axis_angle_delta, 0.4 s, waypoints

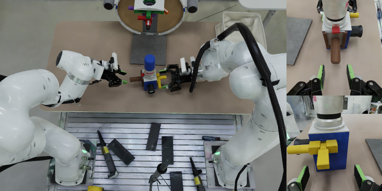R 369 -46 36, -7 98 -21, 100 7 0, 87. L 346 137 94, 11 -74 -66, -99 -14 0, 47. Camera -245 18 1165, 42 2 -91, 2 -100 -1

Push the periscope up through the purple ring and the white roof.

right position: -0.6 4.1 -1.1; rotation: -0.02 -0.01 1.00 4.4; gripper: 8.7
left position: 0.4 -2.8 -2.5; rotation: 0.73 0.36 0.59 0.8; gripper: 4.7
